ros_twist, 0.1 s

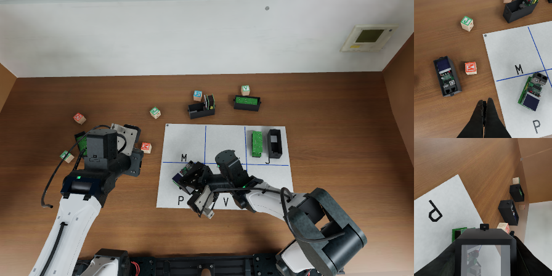R 237 50 92, 12 87 -49, 41 40 82, 40. L 308 196 195, 63 -16 -76, -25 -97 0, 0. Camera -6 -3 899, 45 -2 -89, -3 -100 0

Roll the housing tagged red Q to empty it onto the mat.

right_twist: {linear: {x: 0.020, y: -0.002, z: 0.007}, angular: {x: 0.01, y: -0.03, z: -0.04}}
right_gripper: {position: 0.026}
left_twist: {linear: {x: 0.006, y: -0.035, z: -0.015}, angular: {x: -0.36, y: 0.21, z: -0.10}}
left_gripper: {position: 0.042}
